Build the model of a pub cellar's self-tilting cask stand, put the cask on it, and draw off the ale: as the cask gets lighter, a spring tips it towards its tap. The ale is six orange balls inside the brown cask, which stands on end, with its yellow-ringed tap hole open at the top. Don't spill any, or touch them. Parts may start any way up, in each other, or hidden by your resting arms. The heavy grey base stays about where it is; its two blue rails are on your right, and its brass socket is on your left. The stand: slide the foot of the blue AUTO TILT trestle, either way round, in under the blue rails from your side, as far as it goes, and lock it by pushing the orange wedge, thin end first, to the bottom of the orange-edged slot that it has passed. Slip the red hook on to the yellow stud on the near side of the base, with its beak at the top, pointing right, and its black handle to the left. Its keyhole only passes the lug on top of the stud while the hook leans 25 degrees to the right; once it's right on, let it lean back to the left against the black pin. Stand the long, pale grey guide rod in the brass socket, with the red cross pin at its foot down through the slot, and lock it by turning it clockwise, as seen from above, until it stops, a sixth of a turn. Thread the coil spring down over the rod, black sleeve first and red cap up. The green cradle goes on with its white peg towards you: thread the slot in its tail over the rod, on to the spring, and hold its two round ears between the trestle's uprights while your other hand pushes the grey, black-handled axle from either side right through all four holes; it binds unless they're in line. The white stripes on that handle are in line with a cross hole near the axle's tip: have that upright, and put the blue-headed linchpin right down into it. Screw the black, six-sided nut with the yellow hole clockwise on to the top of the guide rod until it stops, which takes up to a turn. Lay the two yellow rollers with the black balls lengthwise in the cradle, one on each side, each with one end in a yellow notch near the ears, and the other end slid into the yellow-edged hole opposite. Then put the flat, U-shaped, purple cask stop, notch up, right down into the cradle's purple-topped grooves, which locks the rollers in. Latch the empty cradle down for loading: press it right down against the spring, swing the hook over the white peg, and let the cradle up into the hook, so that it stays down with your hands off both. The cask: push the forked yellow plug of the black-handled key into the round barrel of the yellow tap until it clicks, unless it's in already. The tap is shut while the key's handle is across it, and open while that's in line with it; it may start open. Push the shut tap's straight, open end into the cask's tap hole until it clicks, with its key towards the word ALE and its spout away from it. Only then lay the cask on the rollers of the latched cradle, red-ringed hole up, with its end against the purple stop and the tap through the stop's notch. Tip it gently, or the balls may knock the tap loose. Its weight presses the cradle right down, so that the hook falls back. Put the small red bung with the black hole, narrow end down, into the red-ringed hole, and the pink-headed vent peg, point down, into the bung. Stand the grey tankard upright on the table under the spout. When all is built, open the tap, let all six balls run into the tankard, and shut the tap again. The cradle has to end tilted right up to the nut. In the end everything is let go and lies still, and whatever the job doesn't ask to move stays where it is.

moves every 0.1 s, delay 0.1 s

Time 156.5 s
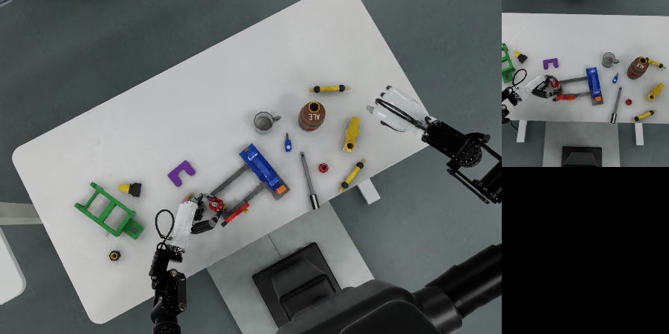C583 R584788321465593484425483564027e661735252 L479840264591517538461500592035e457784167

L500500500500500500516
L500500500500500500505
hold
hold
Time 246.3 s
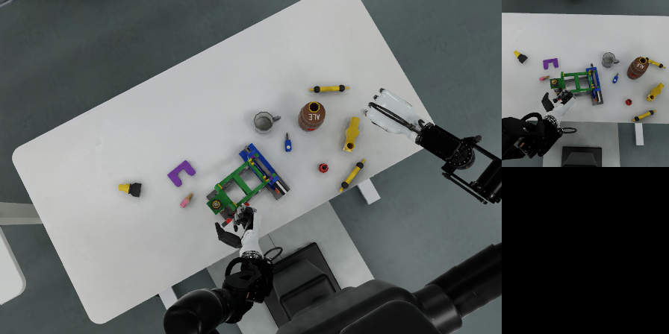C583 R578790318464592485424480562000e653721256 L486821252422557525561565544044e477722210

R442525470501491499500 L517508491496509508500e513511511
R442527469500491498500 L513518493496509508500e511520513
R441528468500490498500 L507527494496507507500
R441528468501490498500 L503529498497507506500
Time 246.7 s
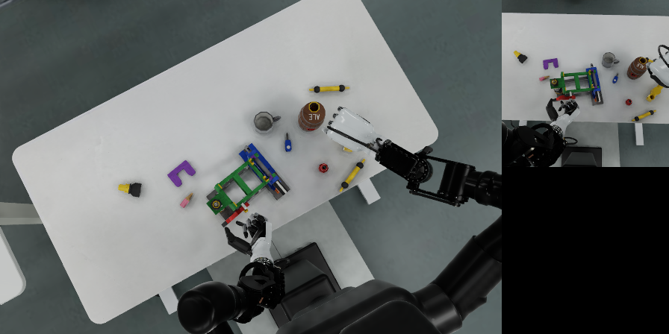C583 R554797309464592485418477553000e635717267 L492825249419549532558575533044e483726214

R442528468501490498500 L497526499498505504500
R441527469501490499500 L493521500499502502500
R441527469501491499500 L489515503
R441528468501491499500 L488510505
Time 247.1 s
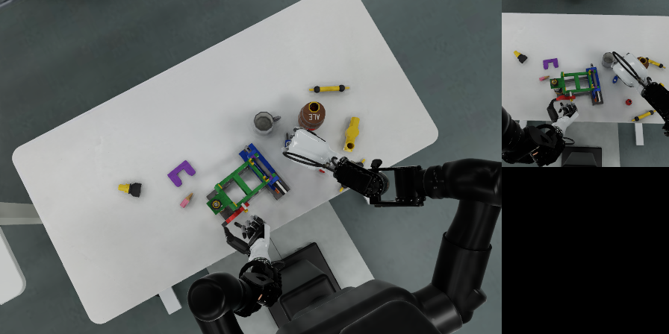C583 R530805298466593484413476542000e612721275 L490835249418546535556578528044e485733217

R440527468502490499500 L489505506
R441526468502490499500 L489501507
R449525471501492499500 L494500505
R456524475501493500500 L497499503
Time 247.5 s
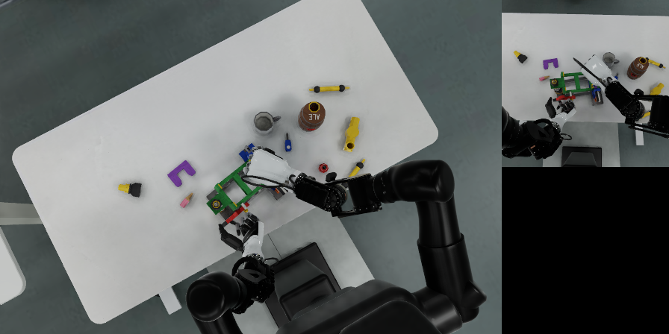C583 R506814287468593483408474531000e590730275 L486837251418546535556578527044e484734217

R473525483500495500500
R488526489
R497523495
R498518495
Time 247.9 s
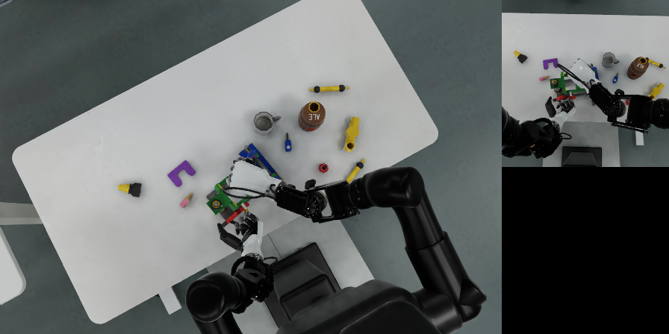C583 R496824281469593481407474526000e580739273 L486837251418546535556578528044e484734217

R499512497e501516502
R499509498e504514503
R502510500
R501509500
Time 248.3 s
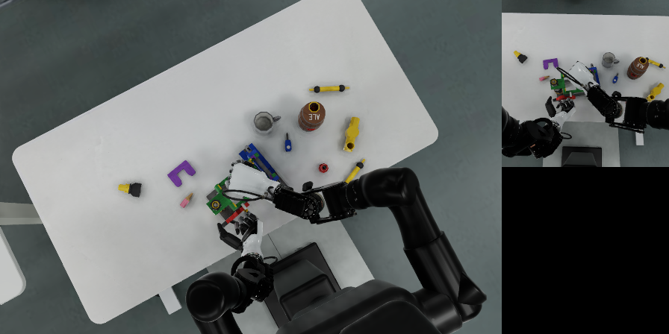C583 R496828281469593481407474526000e580744273 L485836251418546535556578528044e484734217

R501506499
R501503499
R501502499
R501502499
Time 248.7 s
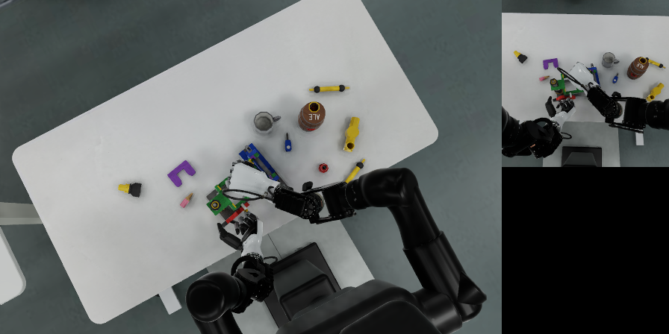C583 R496830281469593481407474526000e580746273 L485836251418546535556578528044e484734217

R501502499
R501502499
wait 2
R500502499
R500502499
R500502500
R500502500
R500500500
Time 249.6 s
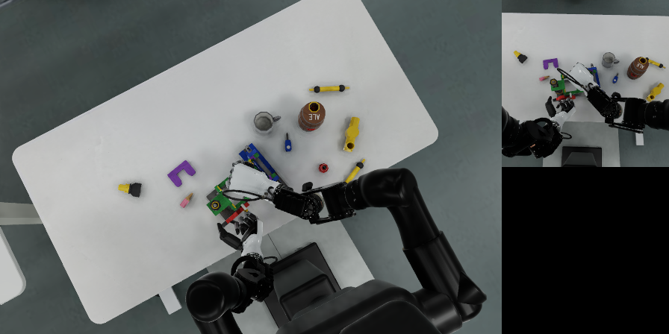C583 R496830280469593481407474526000e580746273 L485836251418546535556578528044e484734217

hold
R500499500
R501498500
R501497500
R500498501
R499498501
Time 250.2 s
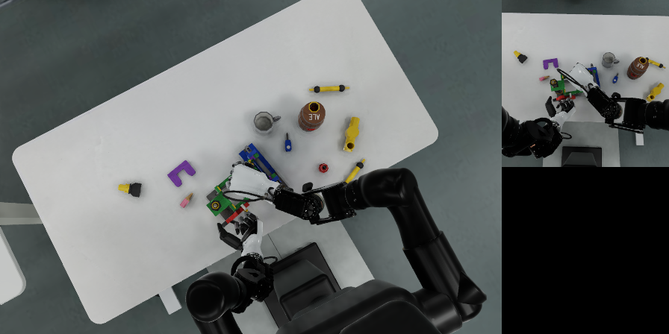C583 R496830280469593481407474526000e580746273 L485836251418546535556578528044e484734217

R499498501
R499499501
R499500501
R499501501
R499502501
R499503500e505509502
R500503500e506511503
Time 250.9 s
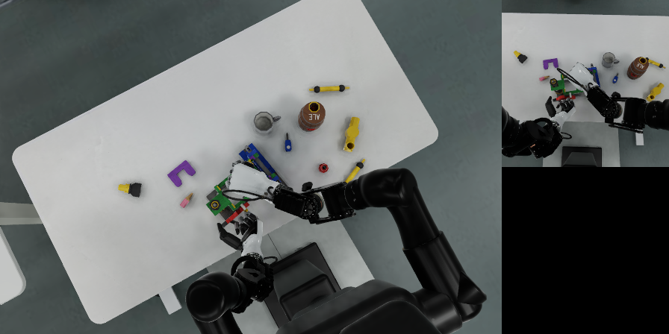C583 R495830280469593481407474526000e580746273 L485836251418546535556578528044e484734217

R503506501
R500500500
hold
hold
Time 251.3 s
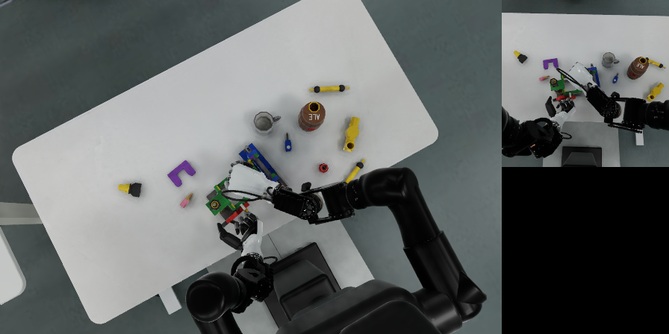C583 R495830280469593481407474526000e581748274 L485836251418546535556578528044e484734217

hold
hold
L500497499
L499494499
L499495499
